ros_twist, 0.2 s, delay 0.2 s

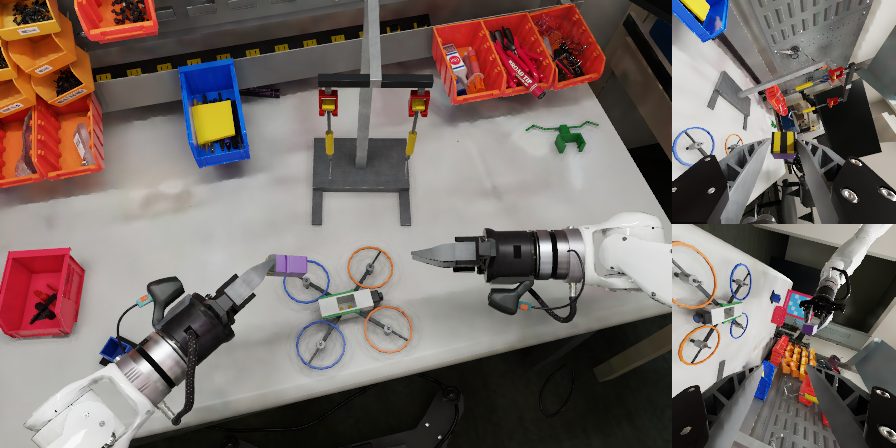R 390 -108 198, 28 95 -17, -25 24 94, 49. L 393 115 233, 57 -82 -8, -24 -26 94, 30. Camera 85 87 916, 46 -10 -88, -22 -98 0

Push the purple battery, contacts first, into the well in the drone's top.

right_twist: {linear: {x: 0.000, y: 0.000, z: 0.000}, angular: {x: 0.00, y: 0.00, z: 0.00}}
right_gripper: {position: 0.050}
left_twist: {linear: {x: 0.004, y: -0.077, z: -0.031}, angular: {x: -0.38, y: -0.01, z: 0.10}}
left_gripper: {position: 0.000}
